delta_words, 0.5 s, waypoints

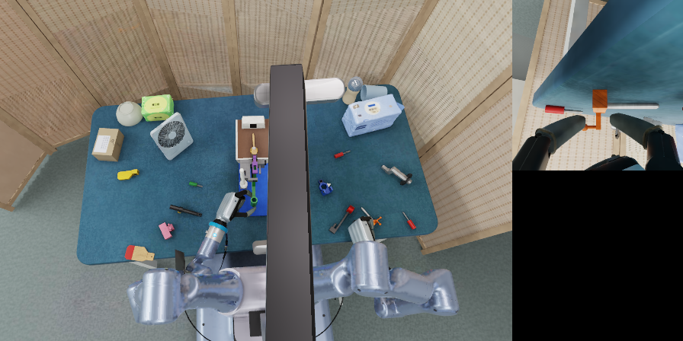R 417 1222 258, 67 61 42, -58 8 81, 22, tips 3 76 131, 5 122 137, -7 87 84, -25 86 81, -44 91 80. L -11 1148 332, 96 24 11, -5 -22 97, 24, tips -1 70 135, 1 119 143, 11 83 87, 29 84 82, 48 90 80. Camera 1253, 0 93 37, 100 1 0

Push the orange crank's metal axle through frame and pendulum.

R right 0 tipaway 0 open 4t500501500i500499500r500500500 L right 1 up 3 away 1 tipaway 1 close 24t501500500i500500500m500500500
